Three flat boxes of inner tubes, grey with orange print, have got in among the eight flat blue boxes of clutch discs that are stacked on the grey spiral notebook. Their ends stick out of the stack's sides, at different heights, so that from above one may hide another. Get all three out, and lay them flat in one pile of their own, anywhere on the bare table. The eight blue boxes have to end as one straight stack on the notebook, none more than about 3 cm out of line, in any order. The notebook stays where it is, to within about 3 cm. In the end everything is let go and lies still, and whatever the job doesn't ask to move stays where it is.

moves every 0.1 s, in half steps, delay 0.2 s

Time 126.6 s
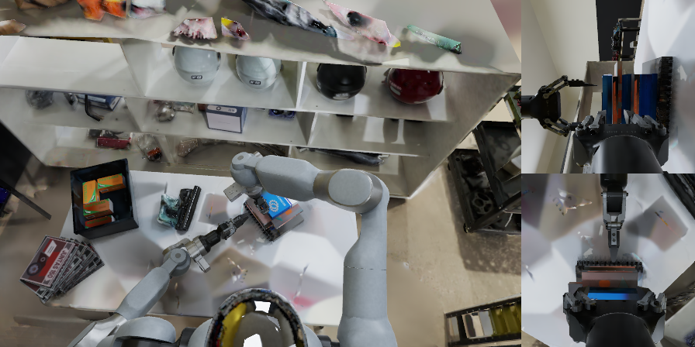C560 R503783381511599508440500580086e562664336 L495789375581500559502600498034e390756257

R500512498 L513500508502502500500
R502524496 L525500513
R504534497 L540498521
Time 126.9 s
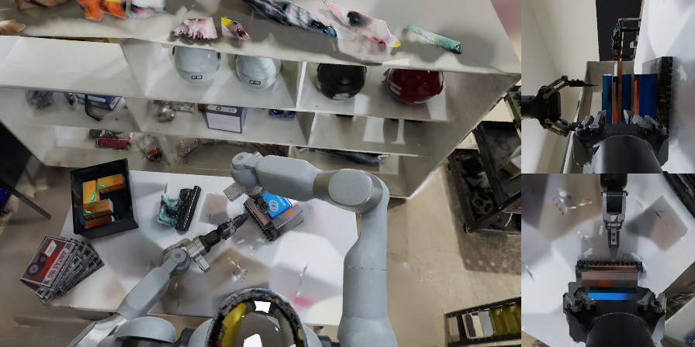C560 R503784381511599508440500580086e562665336 L495789375581500558502600498034e390756257

R508536497e515544510 L550500524
R508526499e519544508 L542498523
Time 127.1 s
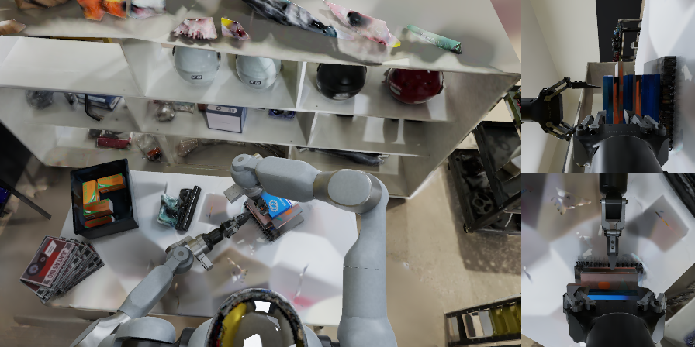C560 R503786381510599509440499580086e562666336 L499789377582499558502600499034e393758259

R500516496 L528502519
R498506500 L513504512
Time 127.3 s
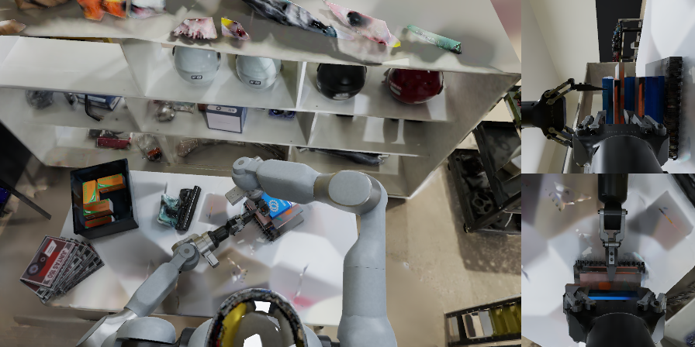C560 R505789381511599509440499580086e563670337 L504788379582499558502600499034e396760261

L507502507
Re508516503 L502502502500500500466
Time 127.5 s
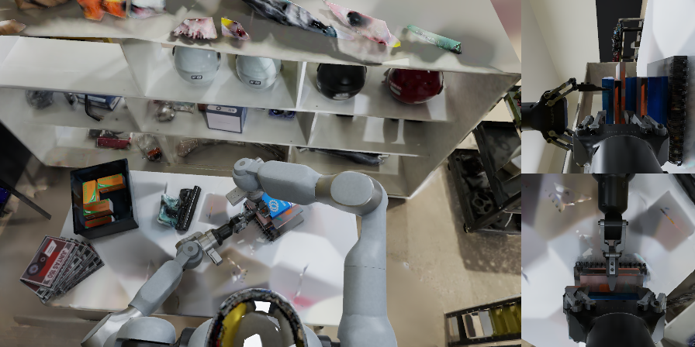C560 R504791381511599508440500580086e564672337 L506788381582499558502600499034e398761263

Re508516503 L502502502500500500466
R498500496 L500502500500500500477
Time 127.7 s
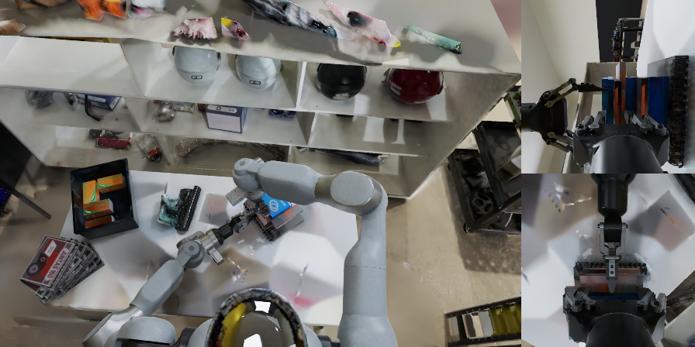C560 R505791381511599509440500580086e565673338 L507788382582499558502600499029e398762263

L500494502500500500492
L500492502500500498493
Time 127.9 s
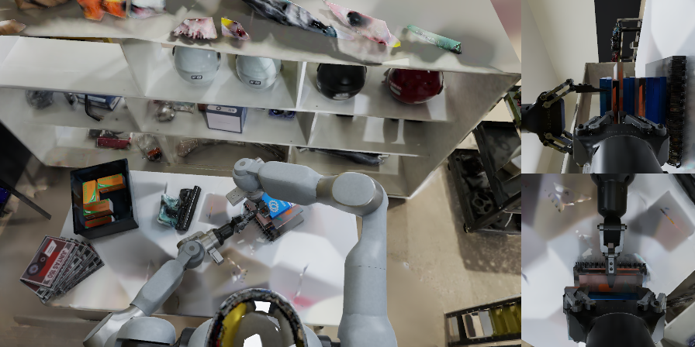C560 R504791381510599508440500580086e566674338 L507789381582500558501600498008e398762263

L500492502500500498493
R502500500 L492492497
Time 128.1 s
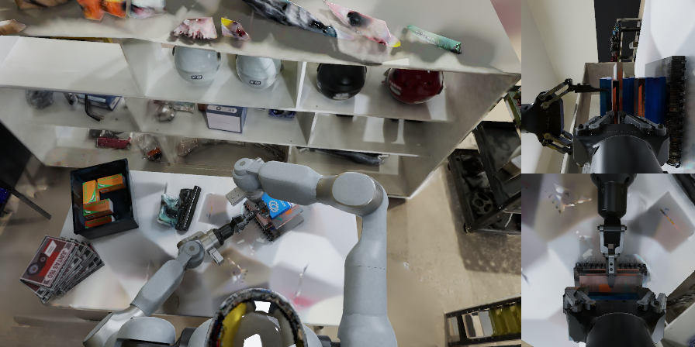C560 R504791381510599508440500580086e566674338 L507790381582501558501600498008e398762263

R502500500 L487492492
R504502502 L466492478
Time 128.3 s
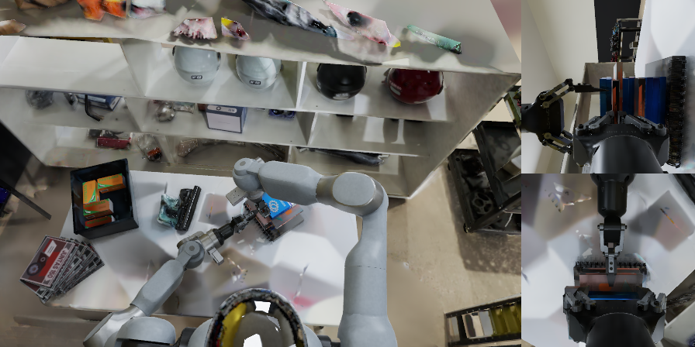C560 R505791381511599508440500580086e566674338 L507789381582500558501600498008e398761263

R505502505e512518501 L450494462
R507500505e514522502 L441494455
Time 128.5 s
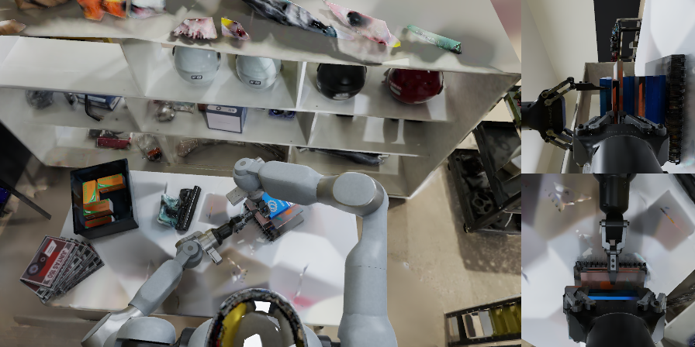C560 R505791381511599508440500580086e566674338 L505789381582501558500600498008e396760262

R505500505 L441494455
R503500504 L443494455
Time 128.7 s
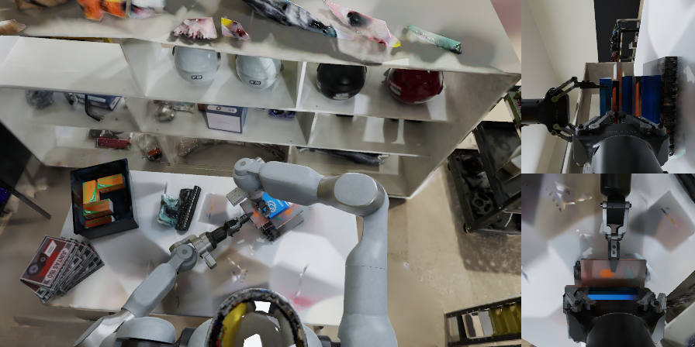C560 R505791381511599508440500580086e567675338 L499789377582501558500600498007e393758259

R503500504 L443494455
R503500504 L441496455
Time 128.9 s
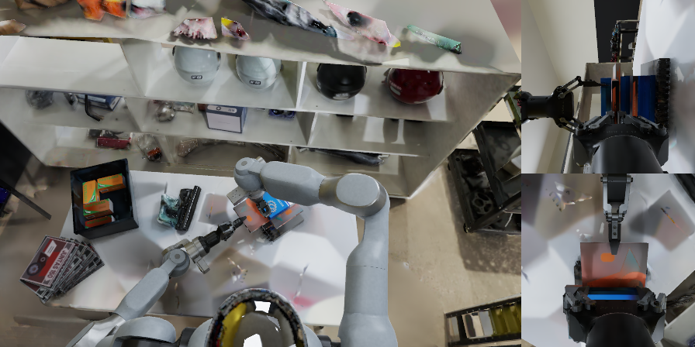C560 R505791381510599508440500580086e568676338 L493789373582500558501600498007e388754256

R504502502 L441496455
Re506516501 L443498451
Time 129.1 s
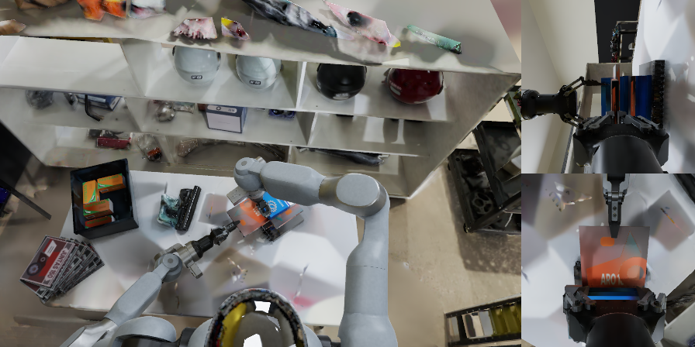C560 R505791381510599508440500580086e568676338 L487789369582500558501600499007e384750252

R500502500e506518501 L446500447498504500494
R495500495 L454502450
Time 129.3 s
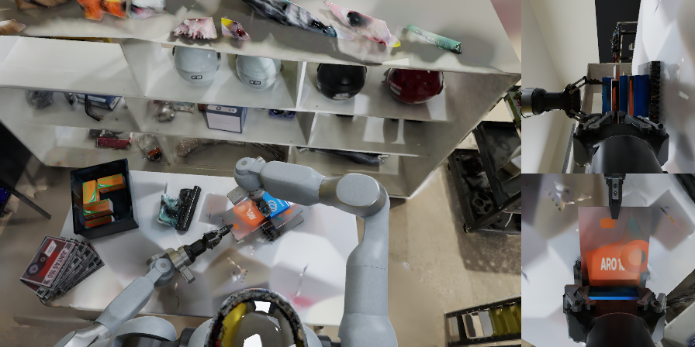C560 R505791381511599508440500580086e568677338 L481788364582500558501600499007e380745250

R487498492 L477510441497512506494
R481498488 L501514426497520508494
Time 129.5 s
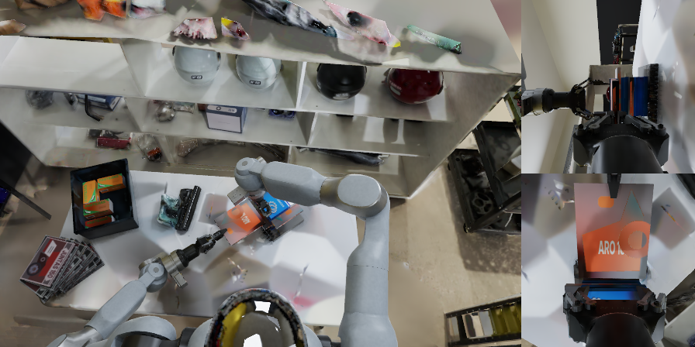C560 R506791381511599508441500580086e569678338 L476787360582499557502600499007e377741248

R481500488 L507510444497516506494
R483500488 L521512446495518505494
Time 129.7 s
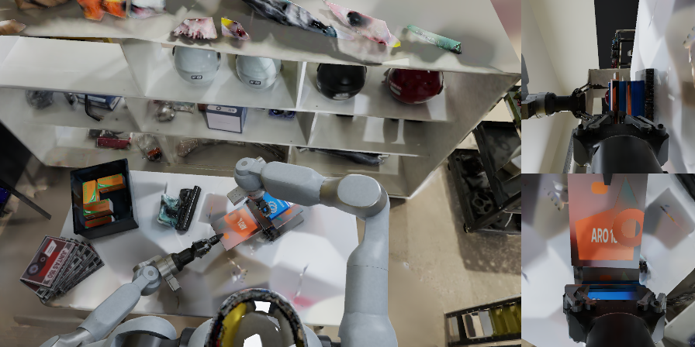C560 R505791381511599508441500581086e569678338 L475788354585501552499600499007e374737247

R487500490 L536512436495524509494
R485498490 L538510436495526509494
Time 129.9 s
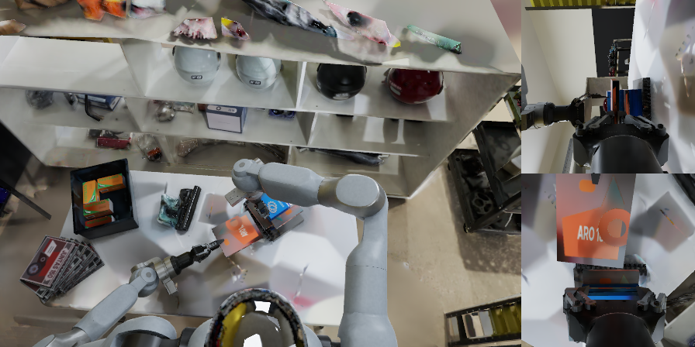C560 R504791380511599508441500581086e568678338 L476788349588503547497600499007e372734247

R489498493 L539506440497526508494
R493498493 L542508438497526510494
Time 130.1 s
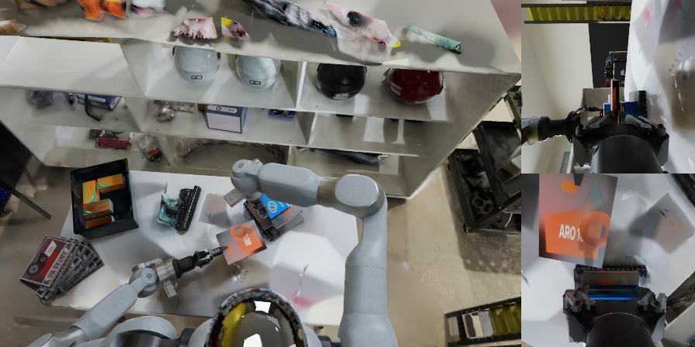C560 R503791380511599508441500581086e567678338 L479790343592507539494600497007e371732248

R495500495e502512502 L539508442497526510494e488482533
R495500495e502514502 L546516453499526508494e497498542
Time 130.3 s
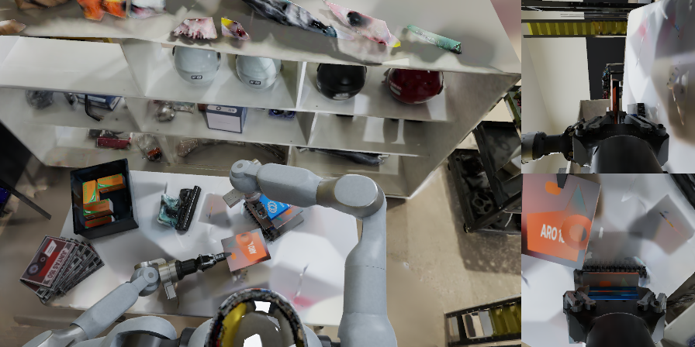C560 R502791379511599508441500581086e567679338 L483790337595510531491600497007e370731250

R495500495 L553528462499528510494
L537524474497518506494
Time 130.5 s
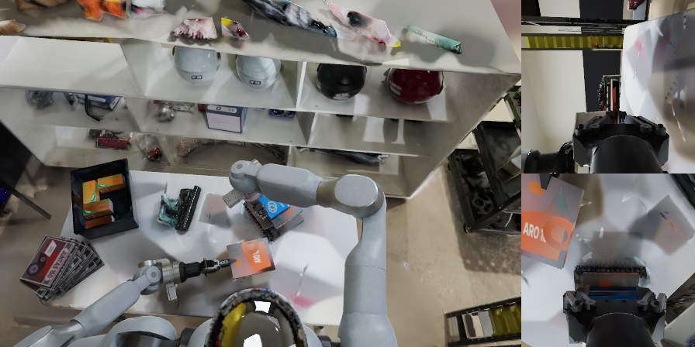C560 R502791379511599508440500580086e567679338 L488791331597513522488599497007e370730253

L534530500498512504494
L541548511497512506494e528540550
